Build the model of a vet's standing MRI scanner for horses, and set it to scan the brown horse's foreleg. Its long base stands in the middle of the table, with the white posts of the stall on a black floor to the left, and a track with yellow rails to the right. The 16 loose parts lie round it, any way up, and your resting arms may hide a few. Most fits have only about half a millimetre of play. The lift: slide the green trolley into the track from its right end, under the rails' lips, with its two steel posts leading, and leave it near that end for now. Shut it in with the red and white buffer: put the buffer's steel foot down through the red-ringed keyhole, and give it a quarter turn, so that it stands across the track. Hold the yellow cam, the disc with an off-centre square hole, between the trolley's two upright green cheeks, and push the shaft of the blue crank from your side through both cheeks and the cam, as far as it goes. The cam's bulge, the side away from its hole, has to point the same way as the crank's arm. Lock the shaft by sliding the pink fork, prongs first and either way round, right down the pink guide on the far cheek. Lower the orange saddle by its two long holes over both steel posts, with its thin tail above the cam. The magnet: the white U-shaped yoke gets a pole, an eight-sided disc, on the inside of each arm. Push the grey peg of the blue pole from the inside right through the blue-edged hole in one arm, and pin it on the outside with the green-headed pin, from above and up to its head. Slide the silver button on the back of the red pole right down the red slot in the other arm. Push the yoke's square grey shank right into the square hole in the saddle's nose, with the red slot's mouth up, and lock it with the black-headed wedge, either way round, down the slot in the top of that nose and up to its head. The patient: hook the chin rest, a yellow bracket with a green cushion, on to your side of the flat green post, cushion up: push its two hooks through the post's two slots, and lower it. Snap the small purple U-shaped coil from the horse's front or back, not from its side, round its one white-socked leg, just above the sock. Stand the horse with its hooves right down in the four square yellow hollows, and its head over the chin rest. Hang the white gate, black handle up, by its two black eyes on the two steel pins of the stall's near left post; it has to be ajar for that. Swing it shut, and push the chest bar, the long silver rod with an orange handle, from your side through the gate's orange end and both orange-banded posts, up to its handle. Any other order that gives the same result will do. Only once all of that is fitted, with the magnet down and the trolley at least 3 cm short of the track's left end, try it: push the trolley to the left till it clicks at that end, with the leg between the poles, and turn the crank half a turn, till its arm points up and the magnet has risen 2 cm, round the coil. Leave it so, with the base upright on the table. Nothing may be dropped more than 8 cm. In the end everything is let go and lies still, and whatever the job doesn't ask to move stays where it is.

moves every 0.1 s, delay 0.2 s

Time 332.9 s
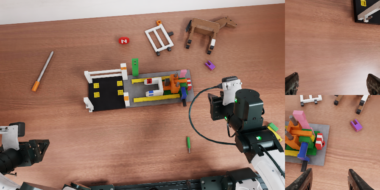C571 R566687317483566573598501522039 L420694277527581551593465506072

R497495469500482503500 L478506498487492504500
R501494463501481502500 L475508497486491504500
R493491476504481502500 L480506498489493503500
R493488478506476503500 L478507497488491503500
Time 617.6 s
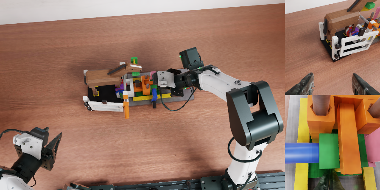C571 R518720336434575506493486599000 L439675284531545584594501465040

R487501492498498502500
R491501492498498502500
R491500492498498502500
R491500492499498502500
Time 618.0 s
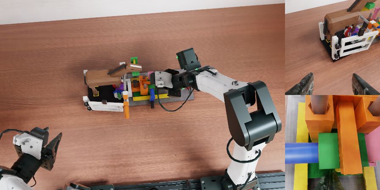C571 R516721336435575506494486599000 L439675284531545584594501465040

R491500492499498502500
R493502493
R495503493499498500500
R497504494498499500500
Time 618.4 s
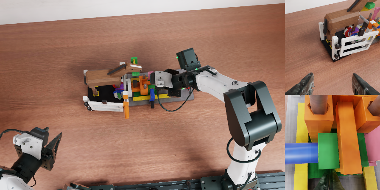C571 R516721336435576506495487599000 L439675284531545584594501465040

R499505494498500499500
R499505494
R498505494
R498505494
R499505494
R499505494
R499504494
R498504494
R499504494
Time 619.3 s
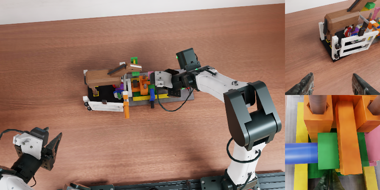C571 R516721336435576507495487599000 L439675284531545584594501465040

R499504494
R499503495
R499501495
R499500496
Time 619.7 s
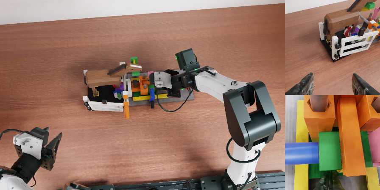C571 R517722335436577506495488599000 L439675284531545584594501465040

R498499497
R499499497
R499499497
R498499497
R498499497
R499500497
R499499497
R498499497
R499499497
R508491498500499500500
R518482500501500499500
R522467496499505497500
R525452496500511495500
R527441496502518493531
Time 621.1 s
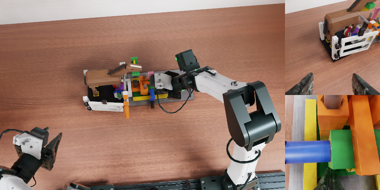C571 R517722332437578502494493600000 L439675284531545584594501465040

R530440494501523491531
R533446488499526490518
R536451486498528489500
R535458483498529489500
